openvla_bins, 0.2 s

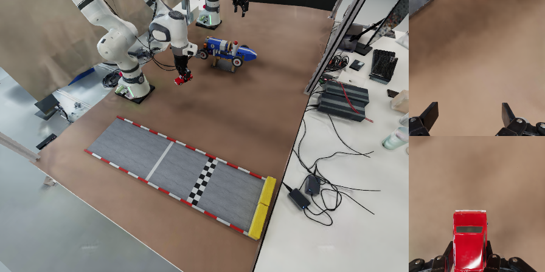R -124 -347 1106, 0 54 84, 61 67 -43, 44. L 262 -916 1385, 2 56 83, -53 -70 48, 87. Camera 869, -2 -56 -83

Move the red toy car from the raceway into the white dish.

130 111 140 127 118 113 13 128 128 128 128 128 128 254
